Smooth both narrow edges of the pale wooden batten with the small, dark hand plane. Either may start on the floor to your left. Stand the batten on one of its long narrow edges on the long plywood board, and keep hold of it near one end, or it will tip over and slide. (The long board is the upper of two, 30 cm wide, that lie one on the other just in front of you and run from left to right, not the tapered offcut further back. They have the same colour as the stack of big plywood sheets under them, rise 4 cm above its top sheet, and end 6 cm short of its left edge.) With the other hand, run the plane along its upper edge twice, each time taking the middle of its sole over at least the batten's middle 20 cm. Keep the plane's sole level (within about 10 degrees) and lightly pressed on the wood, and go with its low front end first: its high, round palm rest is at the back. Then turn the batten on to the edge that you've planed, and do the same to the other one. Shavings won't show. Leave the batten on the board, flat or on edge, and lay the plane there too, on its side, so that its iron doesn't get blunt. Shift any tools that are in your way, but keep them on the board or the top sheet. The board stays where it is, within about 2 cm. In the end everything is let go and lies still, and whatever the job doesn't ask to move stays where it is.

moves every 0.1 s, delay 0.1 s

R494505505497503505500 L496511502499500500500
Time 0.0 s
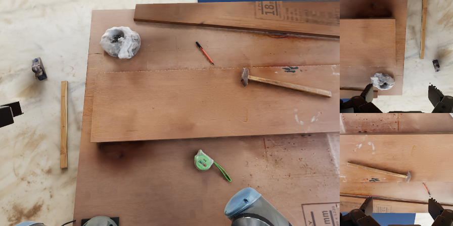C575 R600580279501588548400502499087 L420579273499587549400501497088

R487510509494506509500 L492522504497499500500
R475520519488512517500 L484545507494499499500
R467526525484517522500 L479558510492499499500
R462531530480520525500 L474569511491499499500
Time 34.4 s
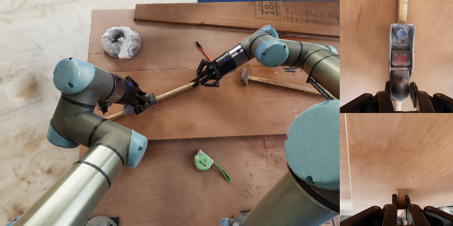C575 R525669325423554466541500409012 L472655302539590518459500591033

L457499480501500497490
L460499481502500496490
L470499486502500496490
L480499491
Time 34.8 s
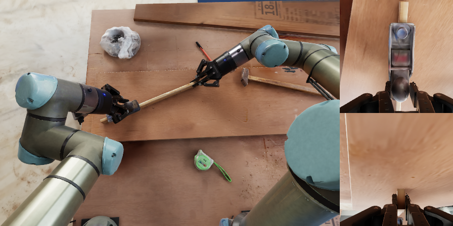C575 R525669325423554466541500409012 L459655296542588520459500591033

L489488496496500496490
L491477499492500494490
L497479512482500488490
L502492522475500484490
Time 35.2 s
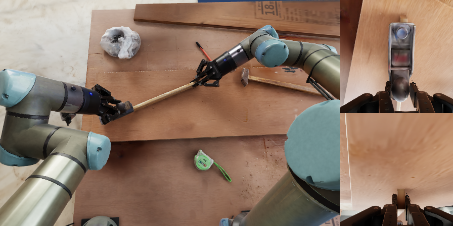C575 R525669325423554466541500409012 L457650297551586507459517590033

L505504530469500482490
L506507529468500483490
L506509529467501485490
L507509528466502486490
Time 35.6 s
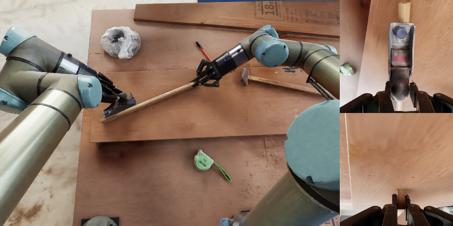C575 R525669325423554466541500409012 L458652306566572478466555577033

L507508529466503488490
L506508530466504489490
L504515524474504492490
L503521516481503494490
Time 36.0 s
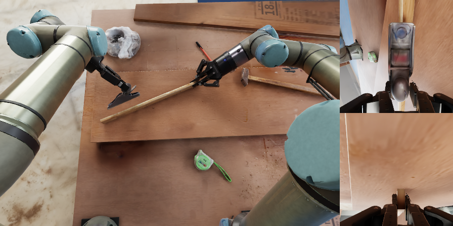C575 R525669325423554466541500409012 L461656317572545448480586547033

L502523506490502497490
L501520503494501499490
L500514500
L500510500
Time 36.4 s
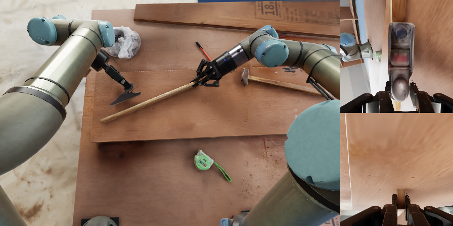C575 R525669325423554466541500409012 L461663318572540444482590540033

L501504500
L501502500
hold
hold
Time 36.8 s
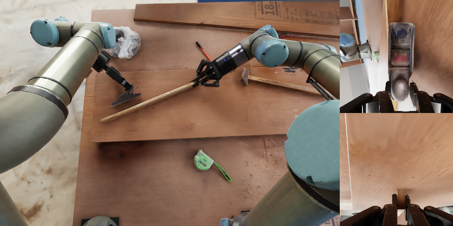C575 R525669325423554466541500409012 L461664318572540444482590541033

hold
R501500500500500500533 L500501499500500500514
R501500500500500500533
R505497502500500500533 L500503501502500500500
R509493504500500500523 L499504503504500501500
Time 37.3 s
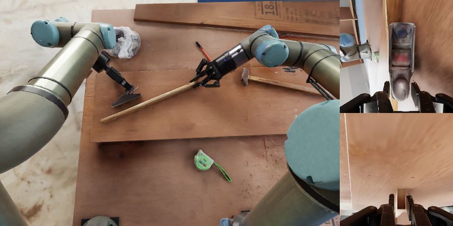C575 R525669325423554466541500409034 L461664318572540444482590541047

R518487508500500500511 L497504508505500502490
R523483510 L494502511504500502490
R525474511 L492501517502500501491
R523469510 L490501519
